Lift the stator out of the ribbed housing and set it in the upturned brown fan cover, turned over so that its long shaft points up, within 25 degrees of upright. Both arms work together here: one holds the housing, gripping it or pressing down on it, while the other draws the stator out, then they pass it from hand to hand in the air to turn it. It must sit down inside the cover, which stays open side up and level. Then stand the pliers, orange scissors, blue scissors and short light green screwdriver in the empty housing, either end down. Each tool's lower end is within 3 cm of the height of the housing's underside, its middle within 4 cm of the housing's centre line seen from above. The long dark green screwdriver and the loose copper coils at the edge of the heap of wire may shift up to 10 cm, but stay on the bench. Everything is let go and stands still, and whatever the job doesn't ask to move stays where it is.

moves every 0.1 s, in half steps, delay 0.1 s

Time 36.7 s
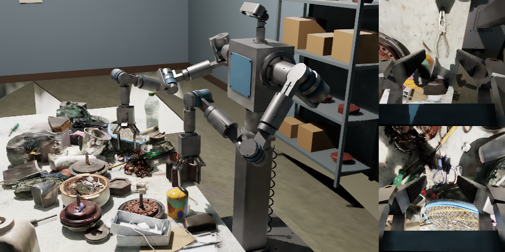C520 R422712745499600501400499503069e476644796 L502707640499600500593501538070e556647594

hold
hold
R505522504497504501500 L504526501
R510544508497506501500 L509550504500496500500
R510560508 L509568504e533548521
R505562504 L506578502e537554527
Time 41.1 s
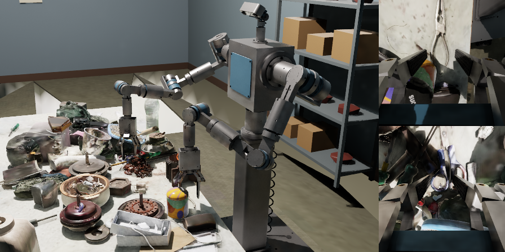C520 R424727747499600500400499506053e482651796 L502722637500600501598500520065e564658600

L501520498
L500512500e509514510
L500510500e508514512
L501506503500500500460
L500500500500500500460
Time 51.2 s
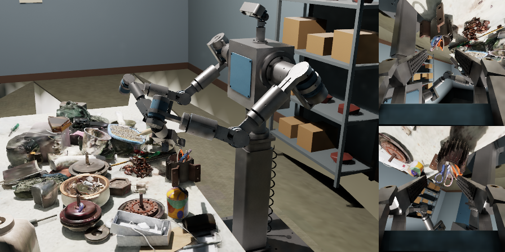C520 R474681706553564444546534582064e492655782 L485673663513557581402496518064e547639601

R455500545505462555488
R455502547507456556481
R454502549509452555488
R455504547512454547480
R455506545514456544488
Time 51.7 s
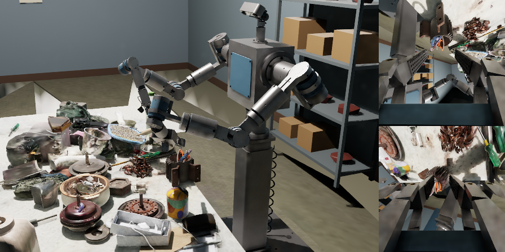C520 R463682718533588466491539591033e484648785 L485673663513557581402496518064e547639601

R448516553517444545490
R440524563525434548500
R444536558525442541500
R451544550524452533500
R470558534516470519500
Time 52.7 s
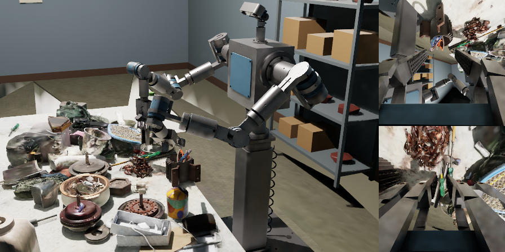C520 R447701736500600501427499568021e482649791 L485673663513557581402496518064e547639601

hold
hold
R500522500512498490500
R499542497526496478500
R498560493522496481500
R500574496516498485500
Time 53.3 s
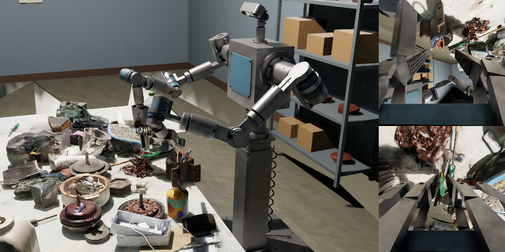C520 R447708736510599511426499567021e481646785 L485673663513557581402496518064e547639601

R500558500509500493500
R501534498e516508480
R501520498e516512487
R503514499
R500506500500500500480
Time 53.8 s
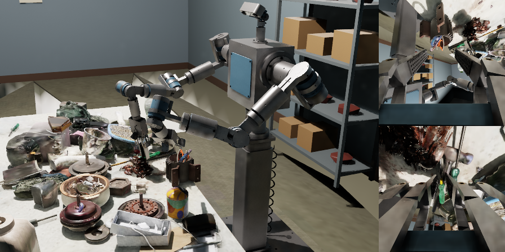C520 R447719736514597517425499567021e483644778 L485673663513557581402496518064e547639601

R500502500500500500480
R500500500500498500491
R500500500500500500495
R500500500500500500495
R500500500500500500495
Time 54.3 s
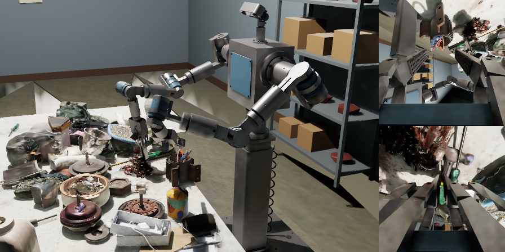C520 R447720736514598517425499566006e483644778 L485673663513557581402496518064e547639601

R503490503
R506480507
R508450501
R507424494
R511398470498498499495
R520386452496496499495
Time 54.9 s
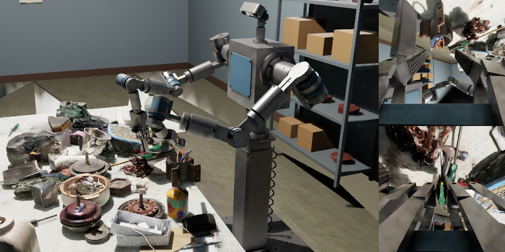C520 R448708735514598517425499566006e482641777 L485673663513557581402496518064e547639601

R531382441481484495495e505464459
R541386443469474491495
R548394441459466491495
R553398439450458492495
R555412439444454496495
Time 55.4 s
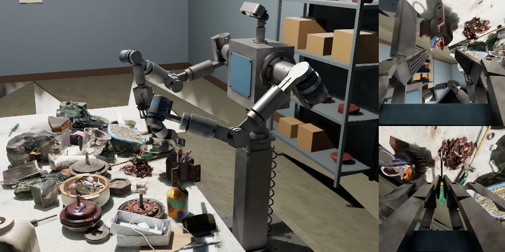C520 R458678720518598495413518545006e483635770 L485673663513557581402496518064e547639601

R557426440441456497495
R557448440442456502495
R554462441440458507495
R554476441438460511495
R556484442437462515495
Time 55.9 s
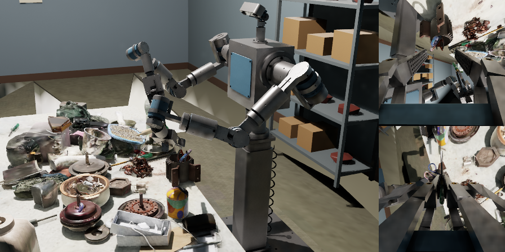C520 R472663706526587458404527497006e487643773 L485673663513557581402496518064e547639601

R556496442441468516495
R556506442444472517495
R545518455461482513495
R534528468478492507495e545544528
R516518485490496503495e518522520
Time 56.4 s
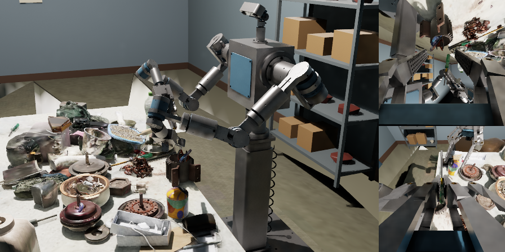C520 R486664690531561428408500460006e504663780 L485673663513557581402496518064e547639601

R503506497
hold
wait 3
R500518500
R500538500
R501560503
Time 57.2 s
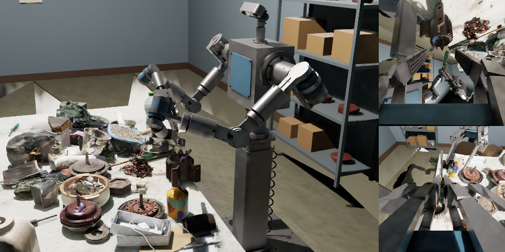C520 R487667689532560426409498459006e507666783 L485673663513557581402496518064e547639601

R501572503
R500578504
R500580506
R501580515
R501580526
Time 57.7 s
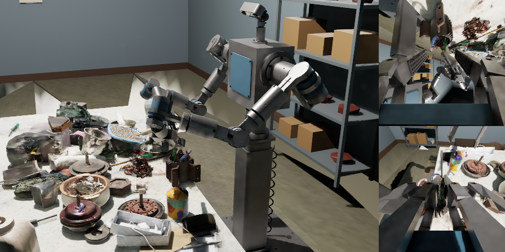C520 R487686690532559426409498459006e514672789 L485673663513557581402496518064e547639601

R499566521
R500552511
R500532504
R501522503e504506517
R500510500500500500520e500504513
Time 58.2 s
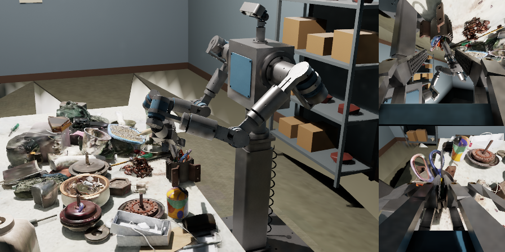C520 R487700694532560426409498459006e519676795 L485673663513557581402496518064e547639601

R499504502500500500520
R500500500500500500516
hold
hold
hold
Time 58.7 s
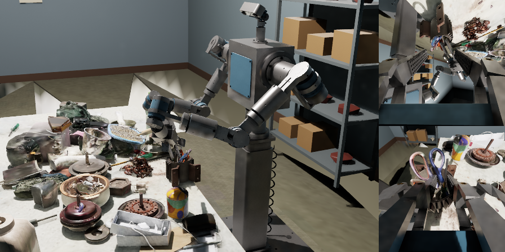C520 R487701694532560426409498459024e518676796 L485673663513557581402496518064e547639601

R496486511
R490472522
R485456535
R480446542
R477440551
R474438558
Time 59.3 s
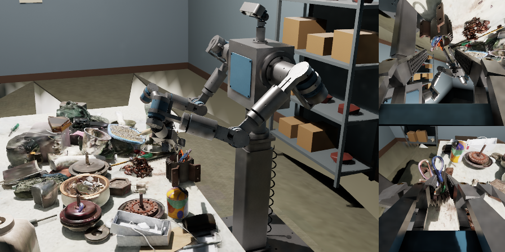C520 R483691701532560426409498459024e514674798 L485673663513557581402496518064e547639601

R468432569497500501500
R464426578
R471442566498502499500
R478458547
R489480524
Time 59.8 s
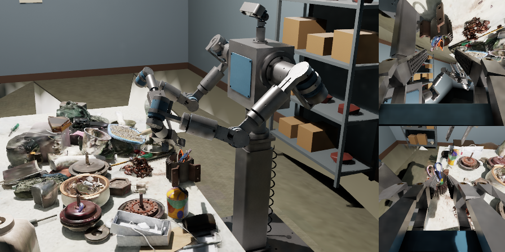C520 R476674718531558425408497460024e504670803 L485673663513557581402496518064e547639601

R495494507
R500500500
hold
hold
hold
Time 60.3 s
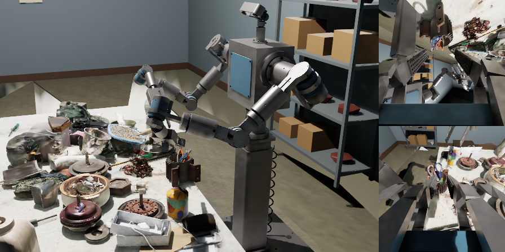C520 R474672720531558425408497460024e502669804 L485673663513557581402496518064e547639601

hold
hold
hold
hold
hold
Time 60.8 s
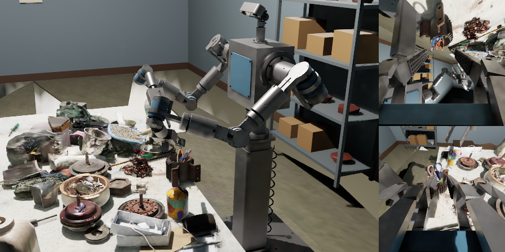C520 R474672720531558425408497460024e502669804 L485673663513557581402496518064e547639601

hold
hold
hold
hold
hold
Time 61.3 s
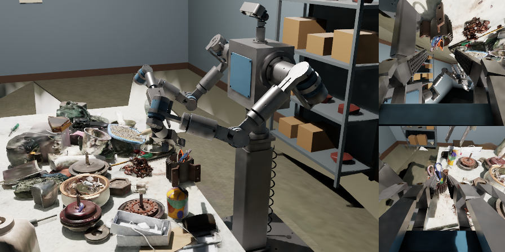C520 R474672720531558425408497460024e502669804 L485673663513557581402496518064e547639601

done
